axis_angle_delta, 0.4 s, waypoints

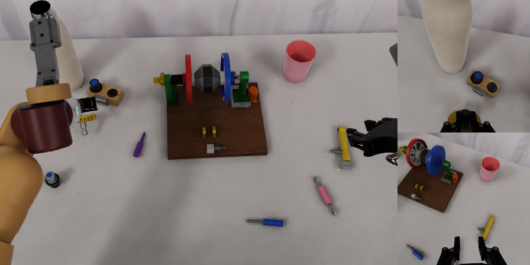R 500 -234 200, 61 26 -74, 39 -92 0, 27. L 659 250 83, 62 8 -78, 13 -99 0, 13. Camera 172 42 774, 51 -3 -86, -6 -100 0

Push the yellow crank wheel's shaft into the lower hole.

right position: 0.0 0.0 0.0; gripper: 2.7
left position: 0.7 -0.7 4.8; rotation: -0.66 -0.33 0.67 20.5; gripper: 0.0
